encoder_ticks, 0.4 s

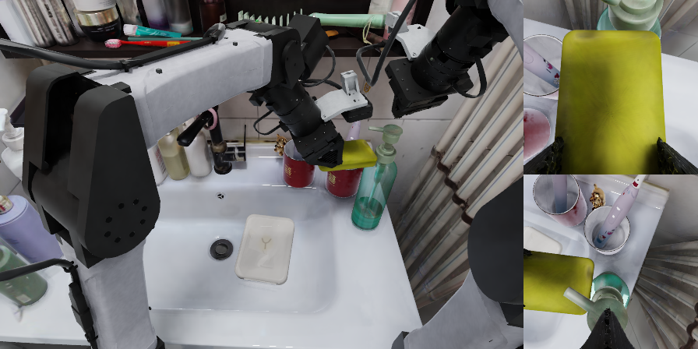R joints -7 92 106 -81 -10 -25, 349 -201 293, 41 13 -90, 33 -94 2, 0. L joints -33 106 99 -57 24 38, 337 -103 209, 11 -55 -83, -97 -22 2, 54. Camera -73 -10 568, 70 6 -71, 5 -100 -3
1965,3095,3257,1130,1934,1767,0,1677,3255,3179,1394,2318,2486,54

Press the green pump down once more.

1967,3106,3178,1130,1949,1768,0,1677,3255,3179,1394,2318,2486,48
